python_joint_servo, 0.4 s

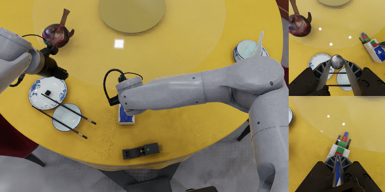R joints -17 -70 -16 -93 131 11 -62, 433 29 72, 40 8 -91, 20 -98 0, 0. L joints -12 -43 36 -77 -84 45 -21, 522 245 165, 23 -20 -95, -64 -77 0, 34. Camera 104 19 856, 37 -7 -93, -19 -98 0
right.servo_j([-0.299, -1.224, -0.276, -1.618, 2.285, 0.201, -1.075])
right.gripper.move(0.000)
left.servo_j([-0.214, -0.753, 0.635, -1.342, -1.458, 0.786, -0.374])
left.gripper.move(0.034)

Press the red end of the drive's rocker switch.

right.servo_j([-0.310, -1.230, -0.283, -1.601, 2.273, 0.198, -1.063])
left.gripper.move(0.022)
